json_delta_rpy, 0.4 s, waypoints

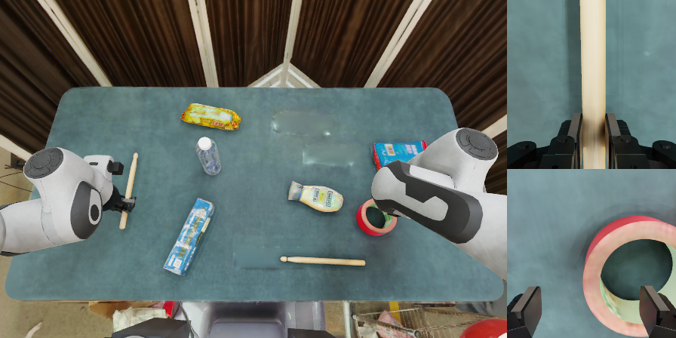R 464 -402 91, 0 0 -100, -97 23 0, 64. L 391 345 46, -1 -2 -100, 6 -100 2, 15. Camera 220 -35 847, 37 2 -93, 7 -100 1

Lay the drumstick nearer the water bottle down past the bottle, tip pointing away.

{"right": {"position": {"x": 0.4, "y": 0.1, "z": -0.6}, "rotation": {"roll": -0.1, "pitch": 0.4, "yaw": 0.2}, "grip": 0.75}, "left": {"position": {"x": 11.6, "y": 6.8, "z": -20.0}, "rotation": {"roll": 1.2, "pitch": -0.6, "yaw": 0.0}, "grip": 0.00}}
